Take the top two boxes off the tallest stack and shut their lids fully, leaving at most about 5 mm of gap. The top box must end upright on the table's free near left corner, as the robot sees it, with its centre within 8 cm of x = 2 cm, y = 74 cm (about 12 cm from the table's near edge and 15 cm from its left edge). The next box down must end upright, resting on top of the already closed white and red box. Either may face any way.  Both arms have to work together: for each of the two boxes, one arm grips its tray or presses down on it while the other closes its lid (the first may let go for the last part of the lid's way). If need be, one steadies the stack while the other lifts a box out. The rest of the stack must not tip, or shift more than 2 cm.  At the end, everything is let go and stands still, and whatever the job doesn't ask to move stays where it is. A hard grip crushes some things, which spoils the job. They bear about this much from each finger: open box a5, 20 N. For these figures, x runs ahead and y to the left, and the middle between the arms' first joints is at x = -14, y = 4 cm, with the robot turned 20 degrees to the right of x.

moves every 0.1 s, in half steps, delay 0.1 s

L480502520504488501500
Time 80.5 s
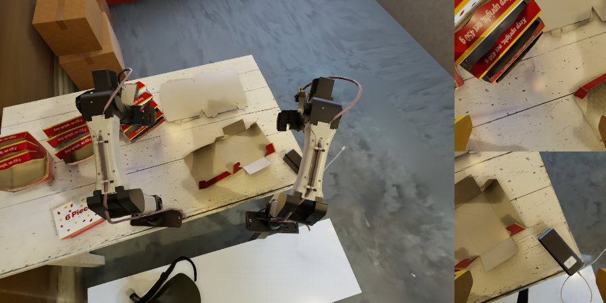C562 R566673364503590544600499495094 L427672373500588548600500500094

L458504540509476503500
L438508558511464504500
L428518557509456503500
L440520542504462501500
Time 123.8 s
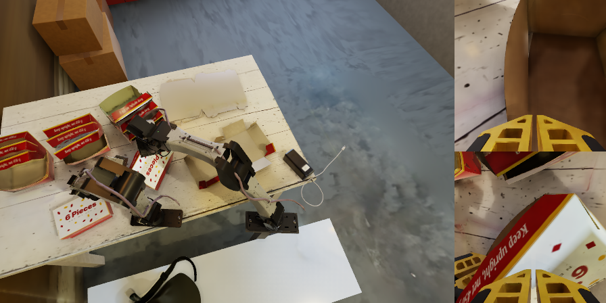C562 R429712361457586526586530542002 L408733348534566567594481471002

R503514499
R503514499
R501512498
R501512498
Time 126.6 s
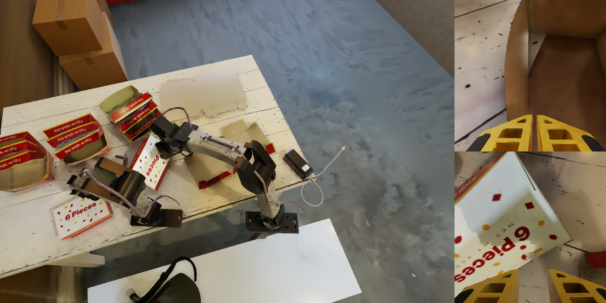C562 R450711360456586525574519564020 L408733348534566567594482471002

R570406494539450516500 L503498499
R567404492539450516500 L501496498
R547412494531462515500 L500496500
R539418493529466515500 L500492500497498497500
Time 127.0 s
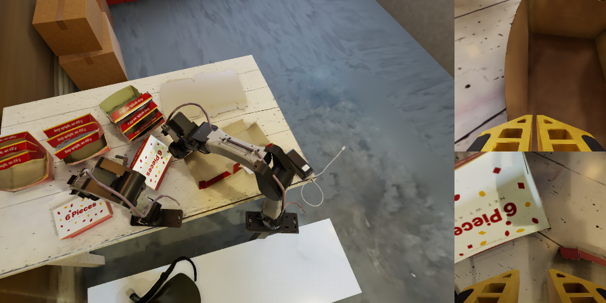C562 R459706360449582524558512581020 L408733348534566567594482471002

R539426493526468516500 L500488500
R541428492526472516500 L497486501
R536422494525474518500 L493486502
R524426492522480516500 L490488503
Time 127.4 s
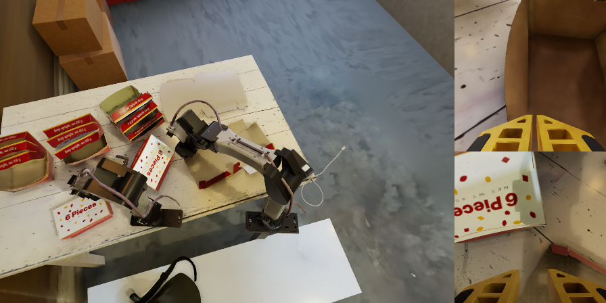C562 R464704360445581522547507588020 L409732347535565567594480471002

R524430494520484516500 L489486502499498497500
R524436494518486515500 L490486503
R527434495518486515500 L489486502
R530432494518486515500 L490486503
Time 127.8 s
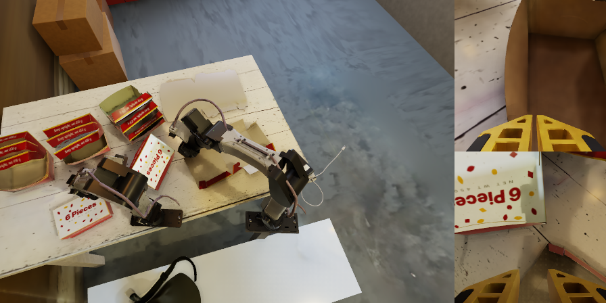C562 R466703360443579521540505591020 L409730347536565567593479471002

R531432492520486516500 L490484503498498499500
R527436491518488515500 L490486503
R520440492514492514500 L490488503
R515442493512494513500 L490492503
